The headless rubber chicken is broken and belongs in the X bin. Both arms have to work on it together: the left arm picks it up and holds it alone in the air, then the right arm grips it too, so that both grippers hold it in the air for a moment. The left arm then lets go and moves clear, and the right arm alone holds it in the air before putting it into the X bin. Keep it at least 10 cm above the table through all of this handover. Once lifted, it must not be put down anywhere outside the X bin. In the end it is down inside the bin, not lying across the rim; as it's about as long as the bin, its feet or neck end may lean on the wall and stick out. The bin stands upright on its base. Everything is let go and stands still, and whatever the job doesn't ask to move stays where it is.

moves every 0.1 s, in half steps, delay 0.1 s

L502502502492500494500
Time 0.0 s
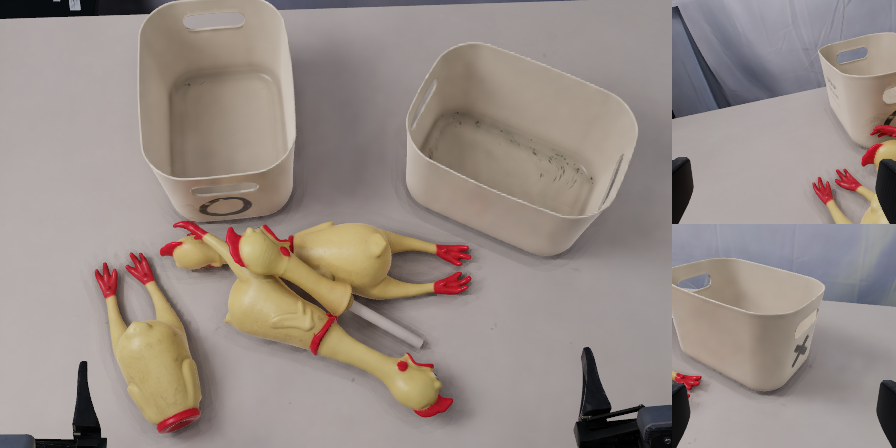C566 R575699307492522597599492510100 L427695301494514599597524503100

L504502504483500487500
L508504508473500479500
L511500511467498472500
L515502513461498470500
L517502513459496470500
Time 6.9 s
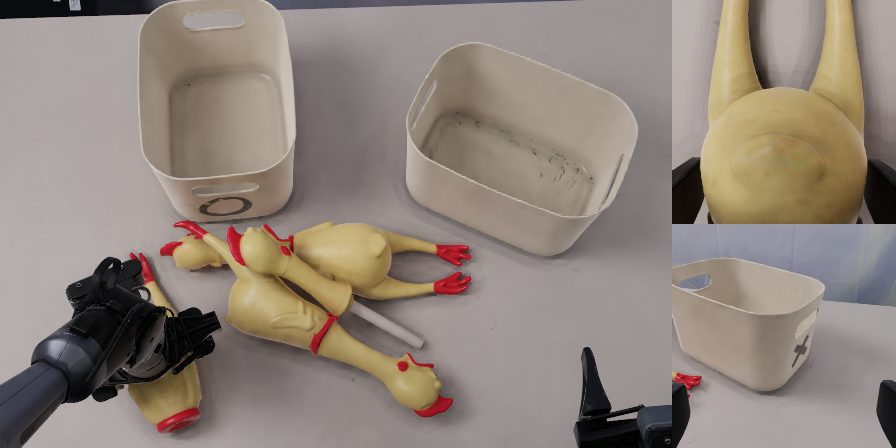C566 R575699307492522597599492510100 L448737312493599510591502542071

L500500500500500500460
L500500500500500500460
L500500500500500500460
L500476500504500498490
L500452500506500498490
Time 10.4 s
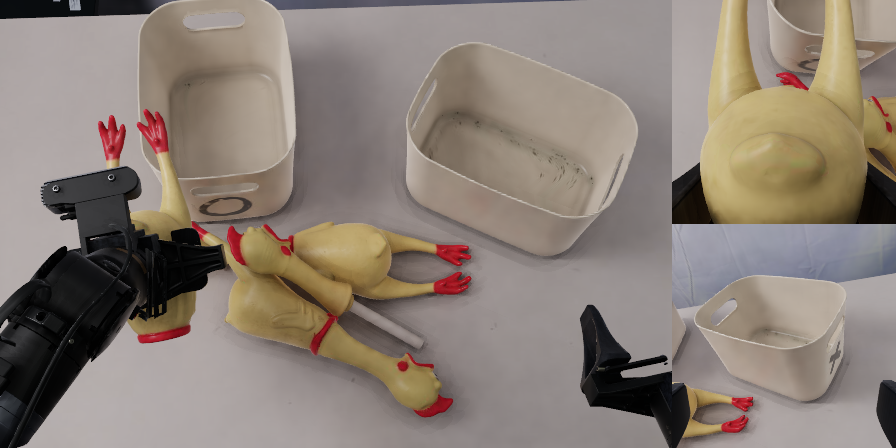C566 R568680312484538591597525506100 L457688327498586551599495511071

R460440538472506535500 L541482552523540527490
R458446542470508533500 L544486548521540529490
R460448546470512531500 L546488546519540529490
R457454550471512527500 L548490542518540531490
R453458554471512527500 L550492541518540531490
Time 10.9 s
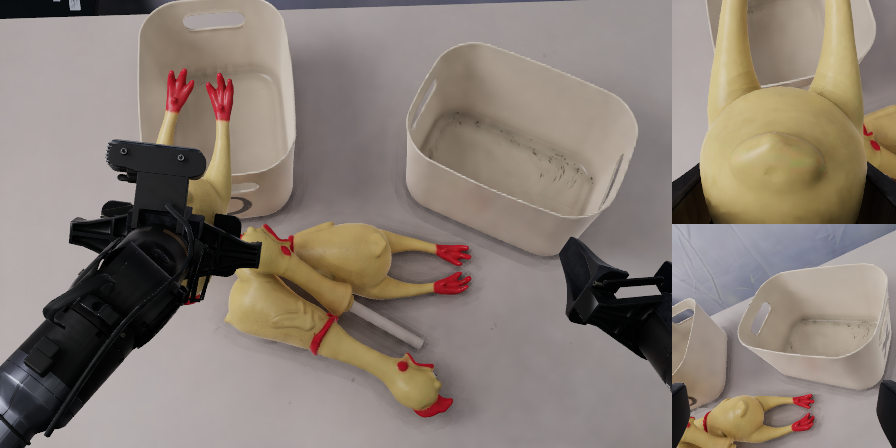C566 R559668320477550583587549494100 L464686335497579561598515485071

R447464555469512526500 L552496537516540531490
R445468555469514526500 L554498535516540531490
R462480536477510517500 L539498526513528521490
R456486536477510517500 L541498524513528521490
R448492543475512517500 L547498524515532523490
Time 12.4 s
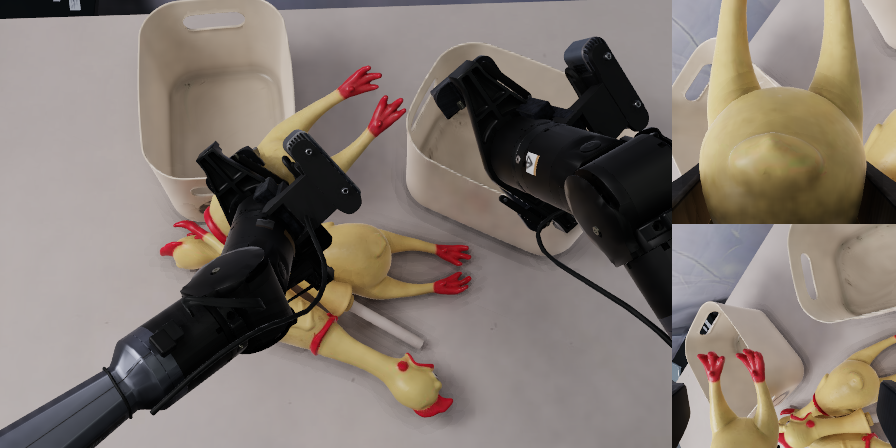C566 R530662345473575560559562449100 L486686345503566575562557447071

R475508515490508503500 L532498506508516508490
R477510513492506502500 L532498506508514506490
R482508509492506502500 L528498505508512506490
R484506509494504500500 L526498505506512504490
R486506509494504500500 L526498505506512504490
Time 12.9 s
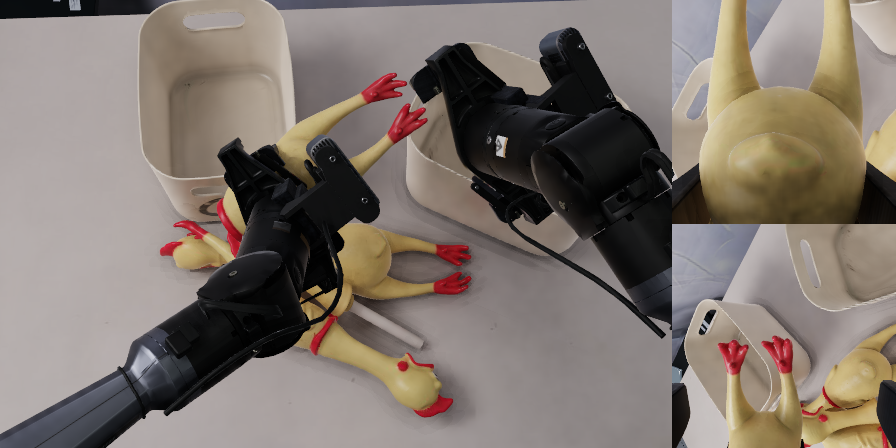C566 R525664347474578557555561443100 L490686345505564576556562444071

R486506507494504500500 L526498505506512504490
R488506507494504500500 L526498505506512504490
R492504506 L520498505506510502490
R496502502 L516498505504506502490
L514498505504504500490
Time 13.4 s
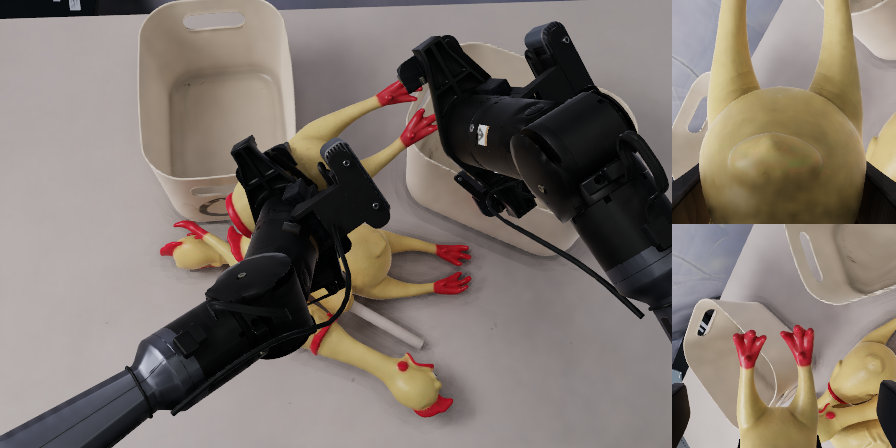C566 R523664349474579555553559440100 L492686345507563577552564443071

L512500503
L510500503
L508500502
L508502502
L508502502
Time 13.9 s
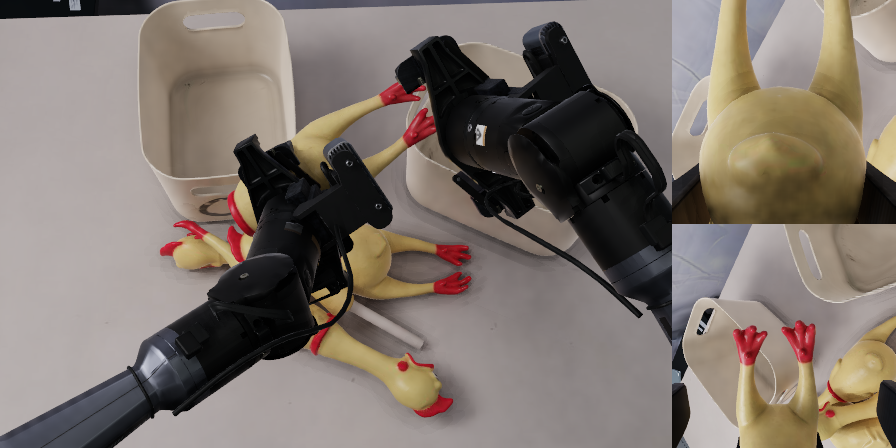C566 R523664349474580555553559439100 L492686346507563578552564443071

L508502502
L508502502
L508502502
L508502502
L506502500
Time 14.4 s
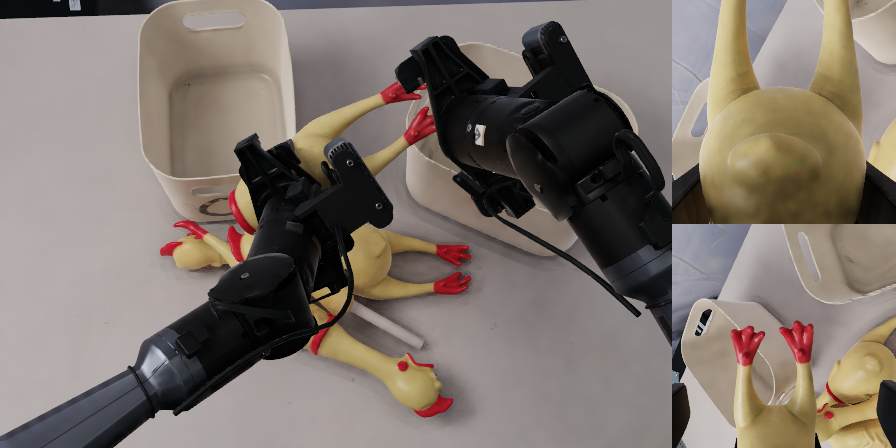C566 R523664349475580555554559439100 L493686346508562578552564444071

L504502500
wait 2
R489520517506498502500
R478540533512498505500
R472552543512498505500
R472552543510498503500
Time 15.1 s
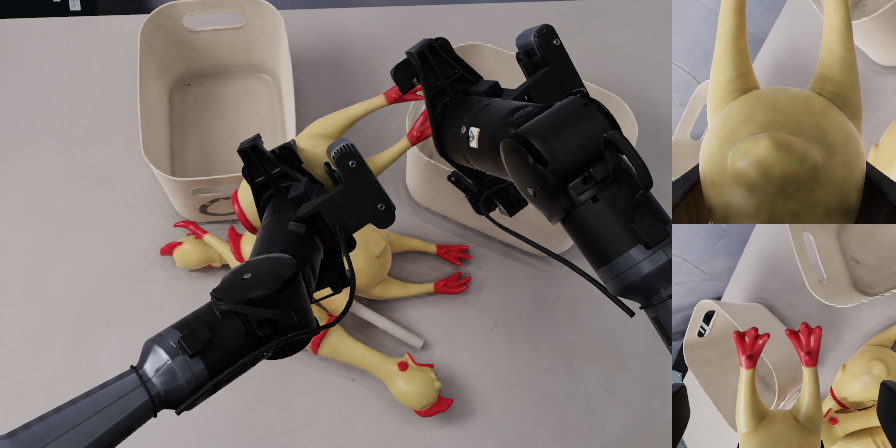C566 R521669352474578557553561442100 L493686346508562578551564443071

R476542537508498502500
R483530527506498502500
R485524523
R489520519
R491518518
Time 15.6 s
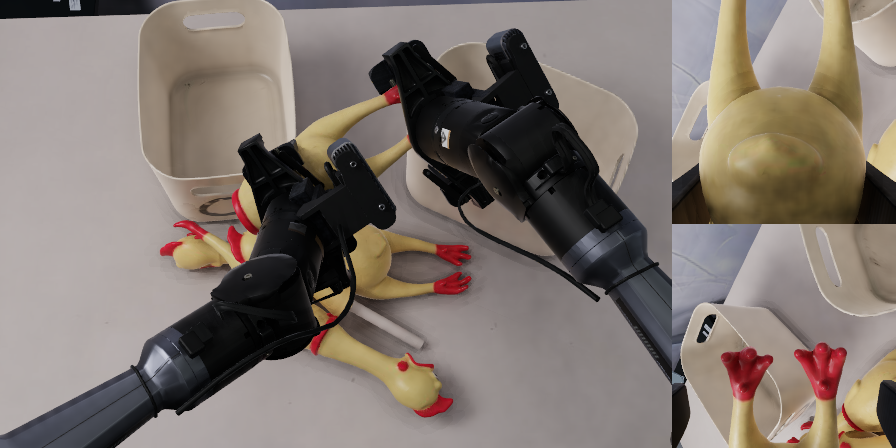C566 R517676357473576559554563444100 L493686346508562578551564443071

R491516516
R493516514
R493516514
R493514514
R493512512
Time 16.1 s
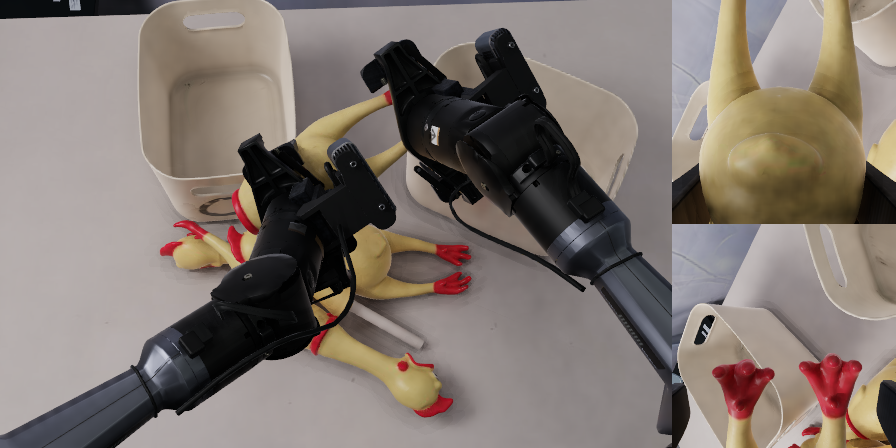C566 R516679360473576559554563444100 L493686346508562578551564443071

R496508508
R498504504
hold
hold
R500500502502500502460
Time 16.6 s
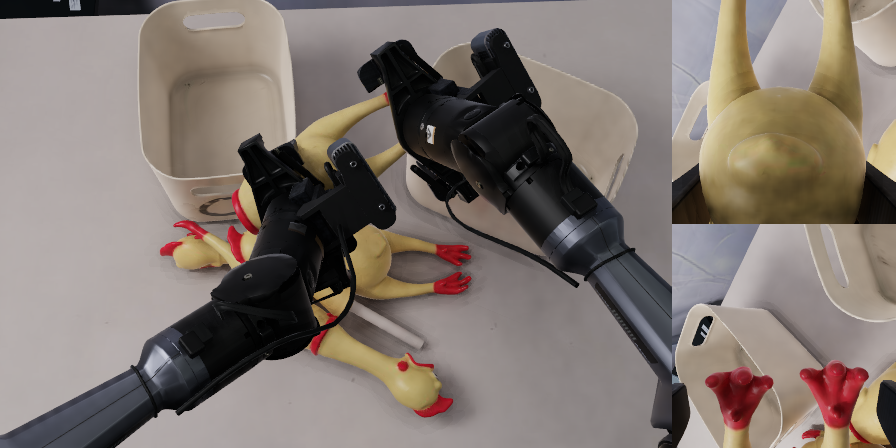C566 R515680360473576559554563444100 L493686346508562578551564443071

R500500502502500502460
R500500502502500502460
R500500502502500502460
R500498502502500502460
R500496502502500502460
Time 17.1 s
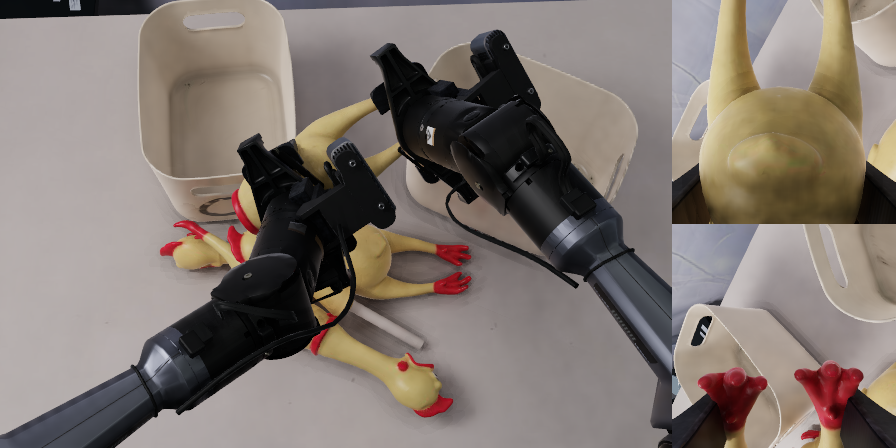C566 R515681360473576559554563444055 L493686346508562578552564444071

R500496502502500502460
R500496502502500502460
R500496502
R500496502
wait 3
R500496502
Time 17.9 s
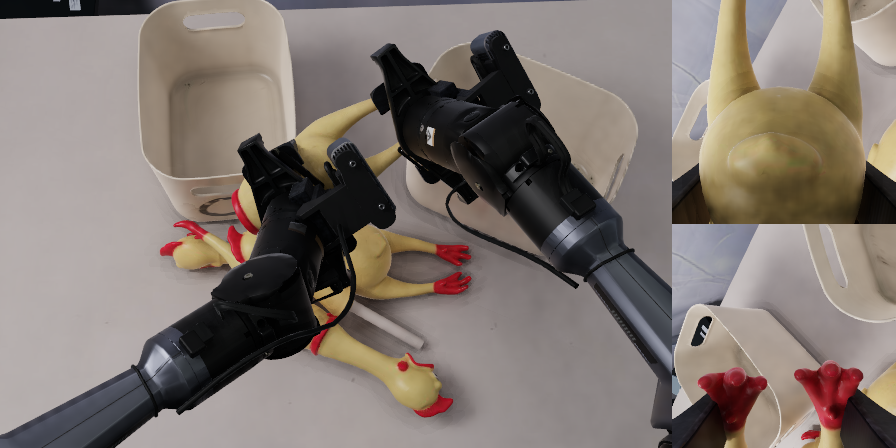C566 R515681360473576559554563444055 L493686346508562578551565443071

hold
R500496502
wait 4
L500500498500502500529
L500500498500500500529
L500500500500500500524
L496500500500498500505
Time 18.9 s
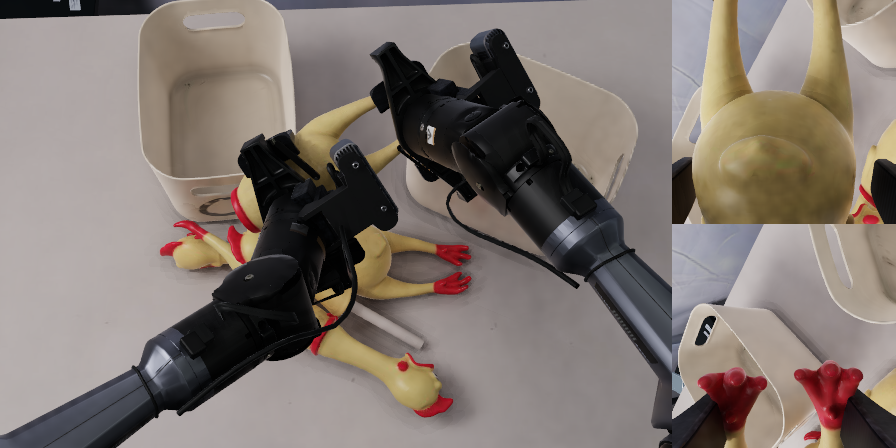C566 R515680361472575560554564445055 L494686346509562578551565443096

L494500502
L494500502
L492500504
L489484479
L488466457
L483454439
L477454431496496504500
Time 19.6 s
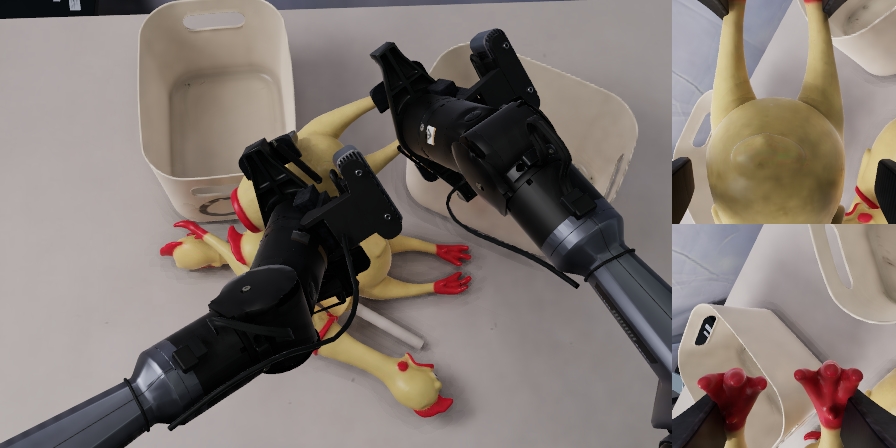C566 R515681361472575559554564445055 L496680341512560579551565443098

L477468443496496504500
R514502505498506500490 L477466443496496504500
R527504511496512500490 L479460439496496502500
R531502514496512500490 L481466447496496504500
R549504518492520500490 L482482467496494504500
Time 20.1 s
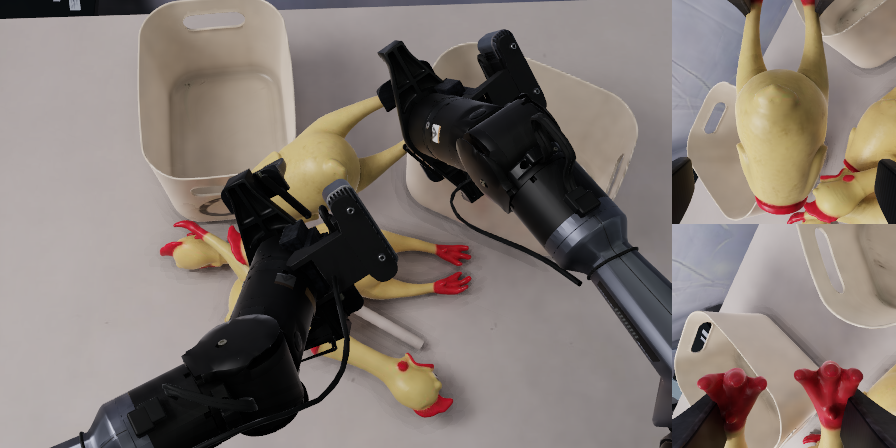C566 R519681362475577559551562441055 L493671328511561579550565443098

R567506523490526501490 L485496487496494504500
R563508523490524501490 L488504495496496502500
R569512524488528501490 L490506497
R575514522488530501490 L490506499
R563516517488526501490 L490506499
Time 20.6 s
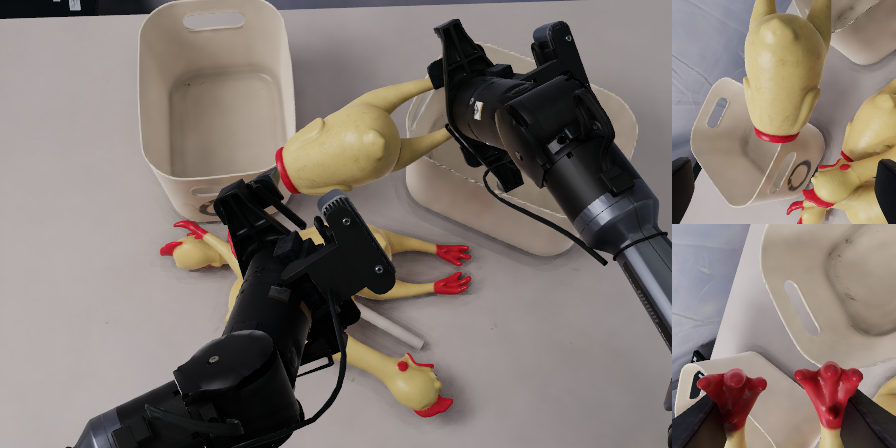C566 R532681366484580558537559429055 L493670326510561579551565443098

R569516516488528501490 L490506499
R575516516486530501490 L490506499
R565514513488526501490 L490506499
R570516510488528501490 L490506499
R574516508488530501490 L492506500
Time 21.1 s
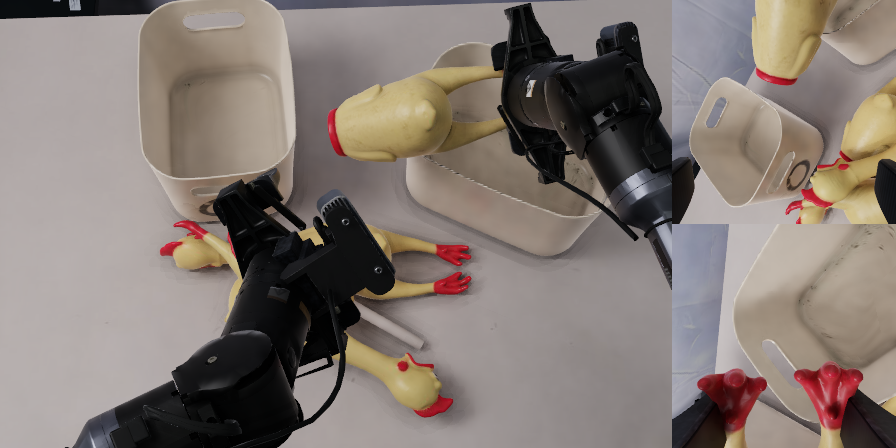C566 R546682368493584554521554418055 L492670326511561578551564443098

R564514505488526501490 L494506500
R566514503488526501490 L494506500
R564514501488526501490 L494506500
R562514501490524501490 L494504500
R542514502492518502490 L494506500
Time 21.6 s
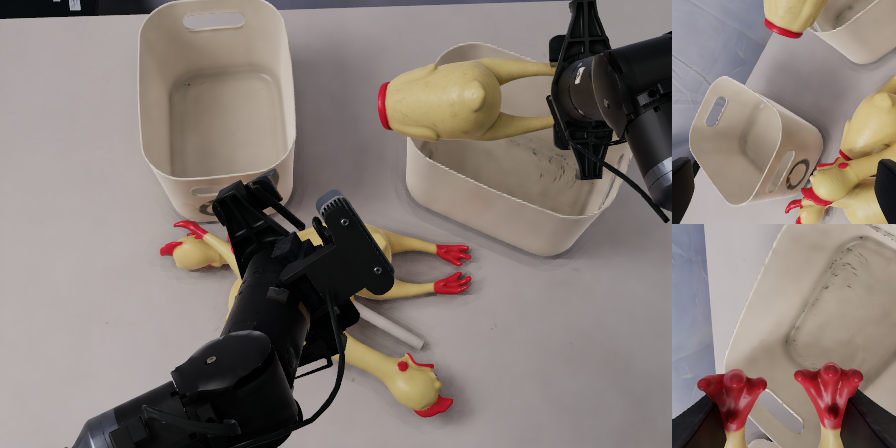C566 R560684368502588548503548412055 L492670326510562578551564443098

R534512500492514500490 L494504500
R530510500492512500490 L496504500
R530510500494512500490 L496506502
R528510499494512500490 L496504502
R524512499494510500490 L496504500
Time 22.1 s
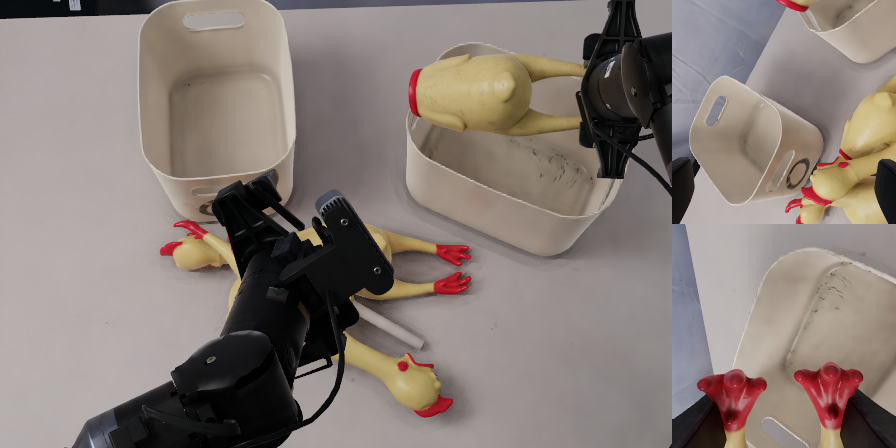C566 R567684368505589545494546411055 L492670326510562578551564443098

R520512499494508500490 L496504500
R520510499494508500490 L496504502
R520510501496508500490 L496504502
R516510501496506500490 L496504500
R510510501 L496504502
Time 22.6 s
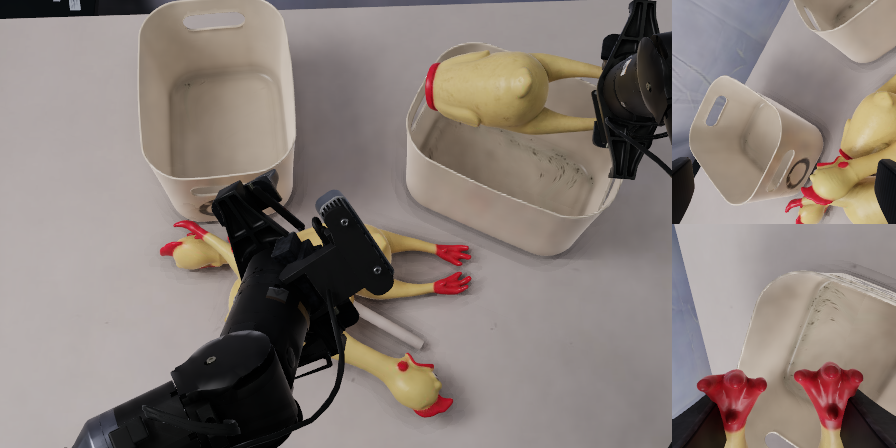C566 R570684367507590544489544411055 L492670326510562578551564443098

R506510500 L496504502
R502510502 L496504502
R502510502 L496504502
R502510500 L496504502
R500510500 L496504500
R500510502 L496504500
R502510502 L498504500
R500510500 L498504500
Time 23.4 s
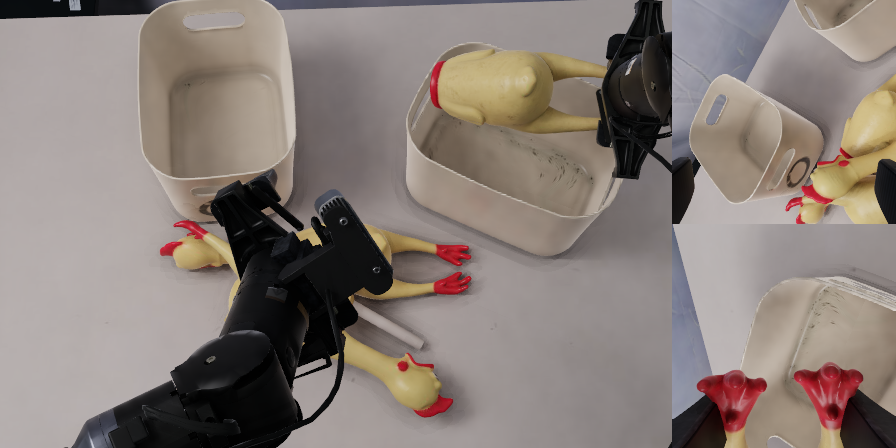C566 R571684368507590543488544411055 L492670326510562578551564443098

R500510500 L498504500
R500510502 L498504500
R500510502 L498504500
R500510500 L498504500
R502510500
R500510502
R500510502
R502510500
R500510500
R500510502
R501538510488502495490
R503568518482504493490
R503574518480504493490
R501582516478502493490
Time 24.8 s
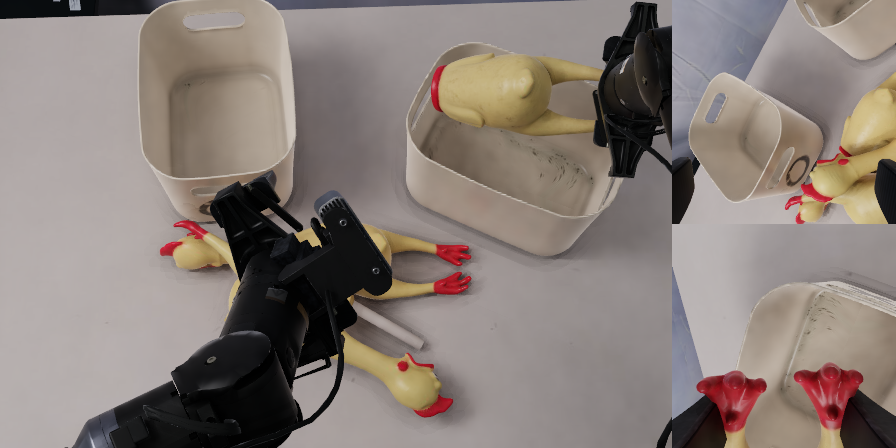C566 R572691369510592537487538409055 L492670326509562578551564443098

R499584516478502493490
R497590516478502493490
R497568510484500493490
R498564506484500493490
R496560506484500493490
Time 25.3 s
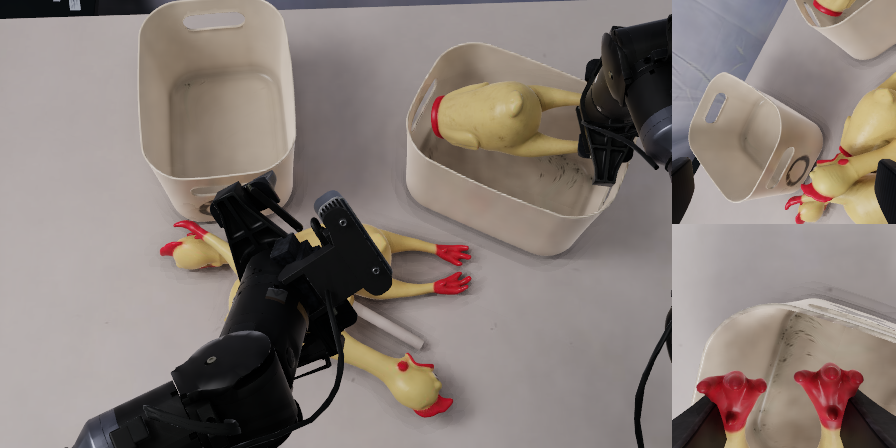C566 R573706372514596526486528405055 L492670326509562578551564443098

R496562506484500493490
R496556504486500493490
R496548500488500493490
R496538500490498496490
R496532500492498496490
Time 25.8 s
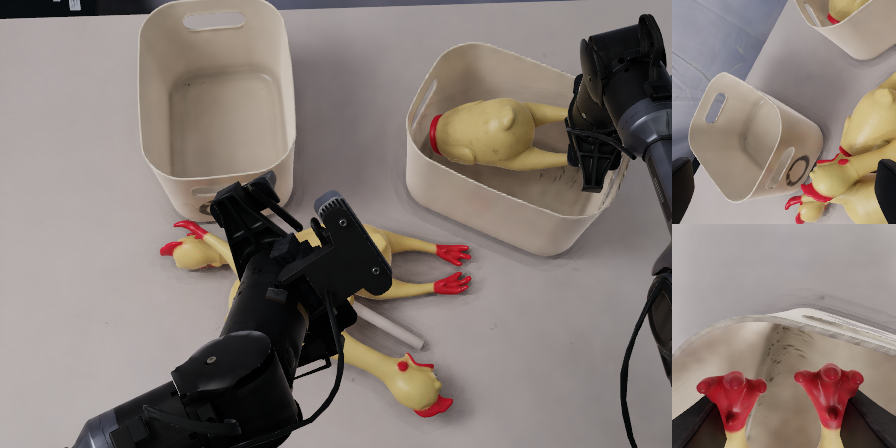C566 R574715373517597518485521403055 L492670326509562578551564443098

R496528500492498496490
R496528500492498496490
R494526500492498496490
R494528498492498496490
R494524496492498496490
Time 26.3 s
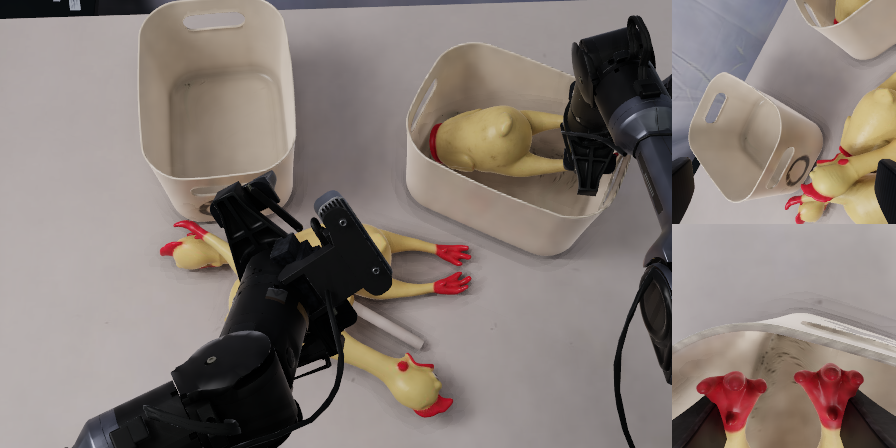C566 R574719373518597516485518403055 L492670326509562578551564443098

R496518496494498498490
R496514496
R494510496
R494510496
R494510496
R494510496
R494510496
R494510496
R496508496
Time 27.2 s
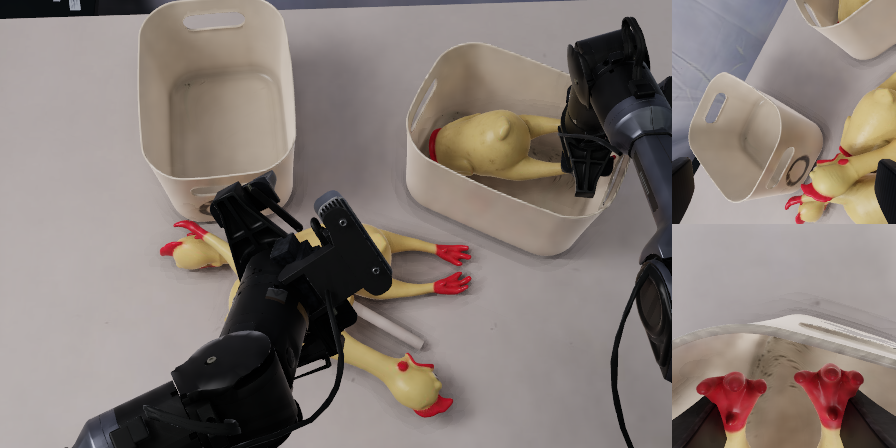C566 R574721373518597514485517403055 L492670326509562578551564443098

R496506496
R498504496
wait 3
R502502498
R500502498
R500502498498500498523
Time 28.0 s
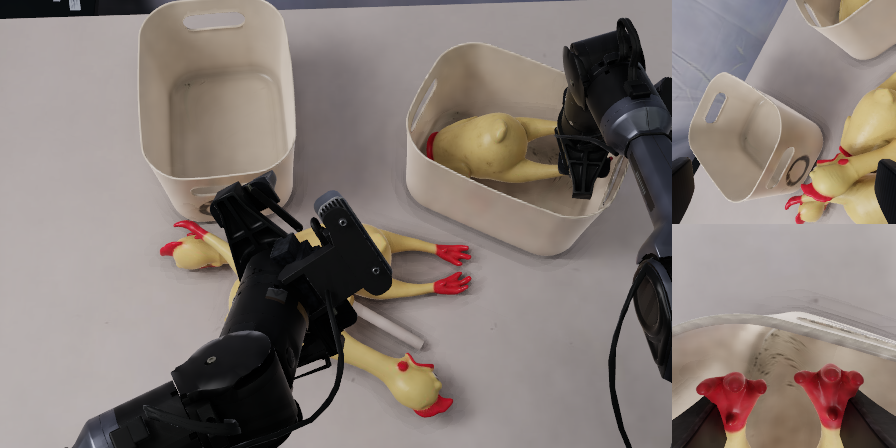C566 R573721373519597514486517402055 L492670326509562578551564443098

R500502498498500500523
R500502498498500500519
hold
hold
hold
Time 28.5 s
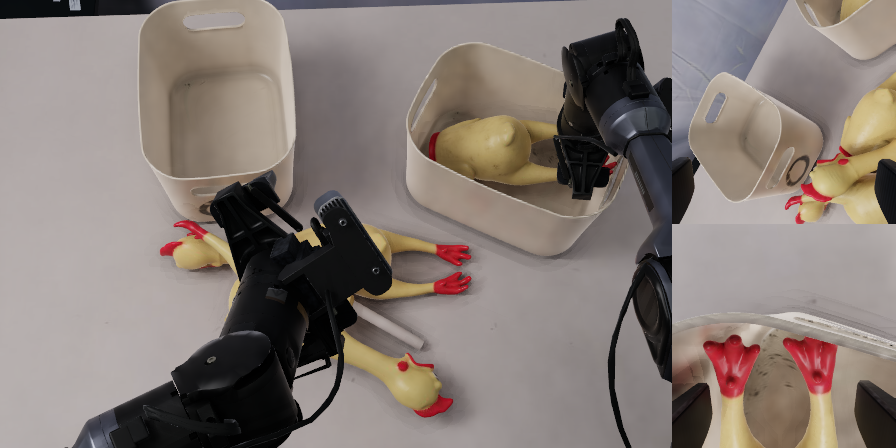C566 R573721373519597513486516402076 L492670326509562578551564443098

hold
R500474500506500502500
R498448498512500507500
R496408494521500511500
R495378488529500515500
R499368480531498516500
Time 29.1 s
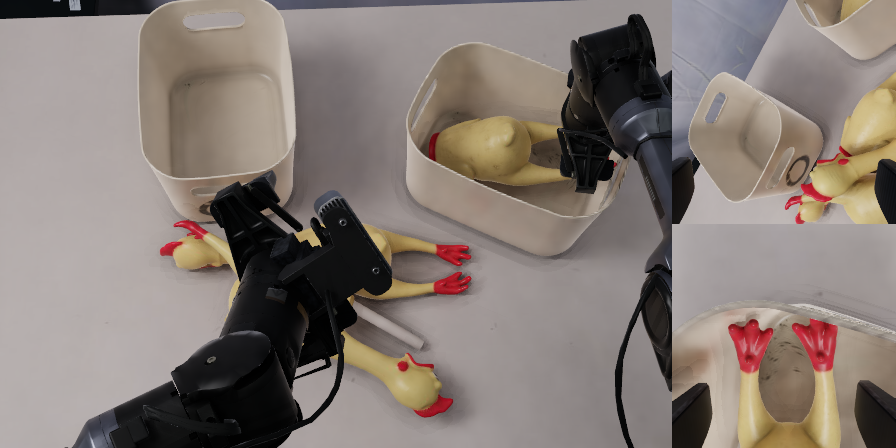C566 R572710372515596522485524404076 L492670326509562578551564443098

R503366474533498516500
R503412480521498511500
R503458488512500507500
R502490496
hold
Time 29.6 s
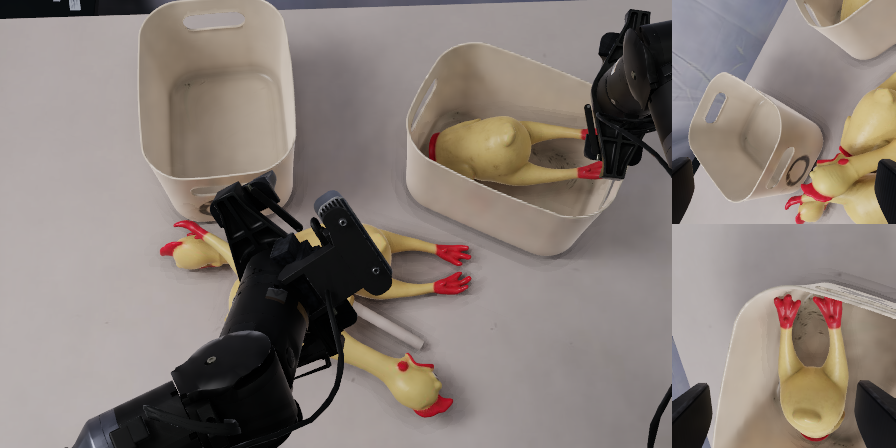C566 R572693369509593535483536408076 L492670326509562578551564443098

hold
hold
hold
hold
R502496502
R500496504
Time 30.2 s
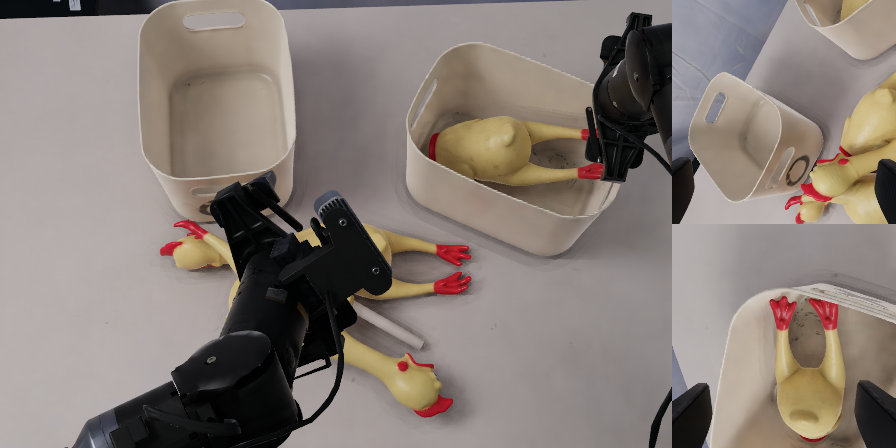C566 R572693369509593535483536408076 L492670326509562578551564443099

R500498502
hold
hold
hold
hold
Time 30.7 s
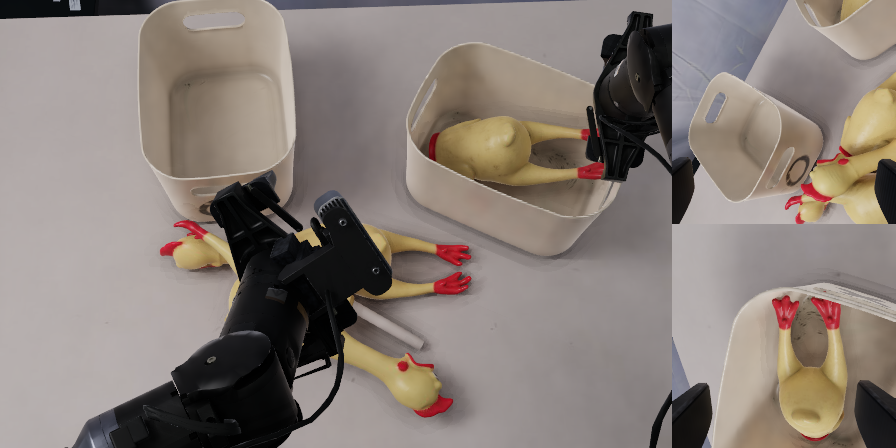C566 R572693369508593535483536408076 L492670326509562578551564443099

hold
hold
hold
hold
hold
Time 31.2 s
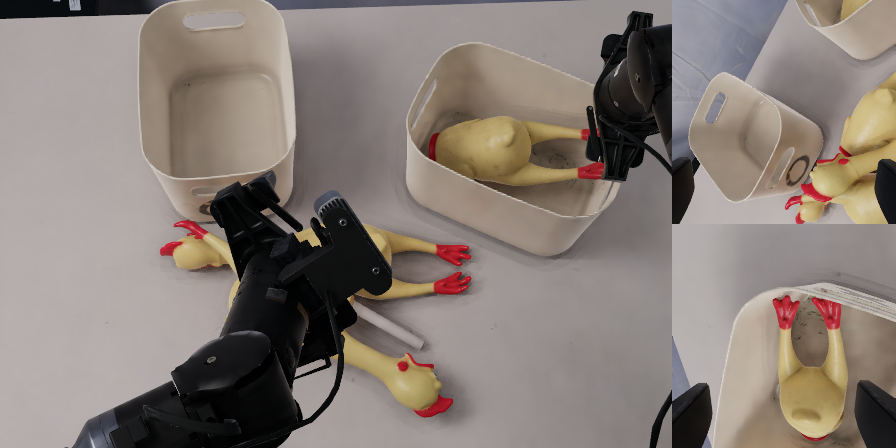C566 R572693369508593536483536408076 L492670326509562578551564443099

hold
hold
hold
hold
hold
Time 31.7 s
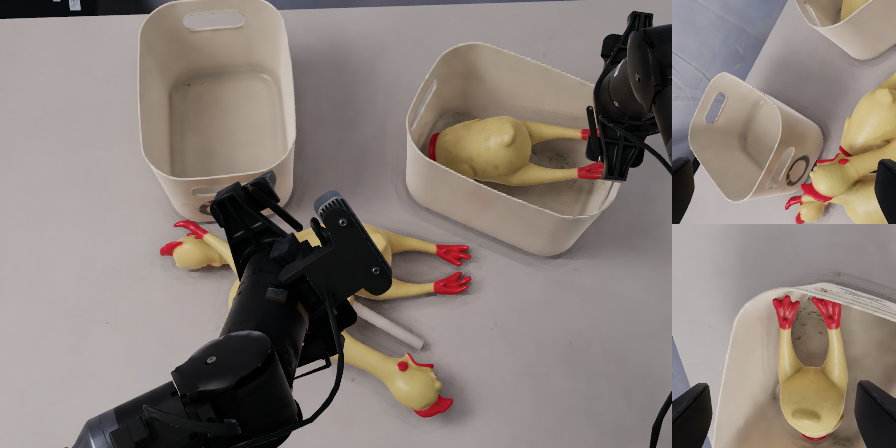C566 R572693369508593536483536408076 L492670326509562578551564443099

done
